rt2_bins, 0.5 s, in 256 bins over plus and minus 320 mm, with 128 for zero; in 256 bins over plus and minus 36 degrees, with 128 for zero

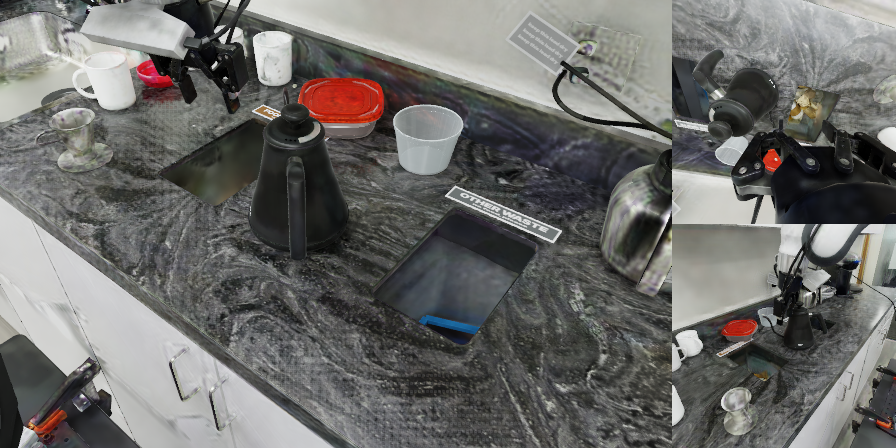R 506 175 173, 19 0 -98, -22 97 -4, 70. Camera 65 -401 560, 59 47 -66, 62 -78 0

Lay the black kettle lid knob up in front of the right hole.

0 129 100 145 137 102 124 52
